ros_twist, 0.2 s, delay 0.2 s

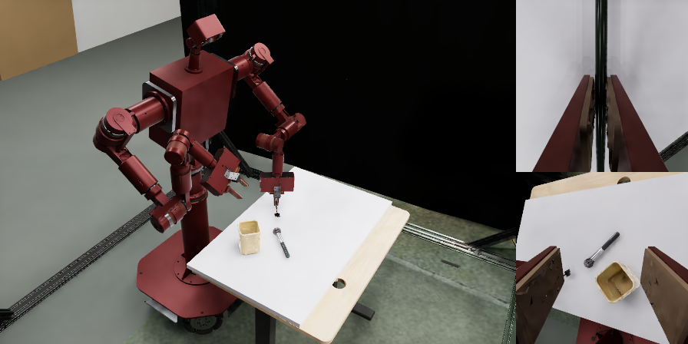R 440 -188 337, 47 43 -77, 17 -90 -41, 44. L 358 152 34, 0 -2 -100, -77 -63 2, 5. Base. Camera 1251 -1190 1293, -49 66 -56, 80 59 0

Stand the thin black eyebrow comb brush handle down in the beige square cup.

right_twist: {linear: {x: -0.035, y: 0.147, z: -0.022}, angular: {x: 0.41, y: 0.32, z: -0.18}}
right_gripper: {position: 0.044}
left_twist: {linear: {x: 0.025, y: -0.028, z: 0.173}, angular: {x: -0.65, y: 0.02, z: -0.77}}
left_gripper: {position: 0.000}
cmd_vel: {linear: {x: 0.000, y: 0.000}, angular: {z: 0.00}}
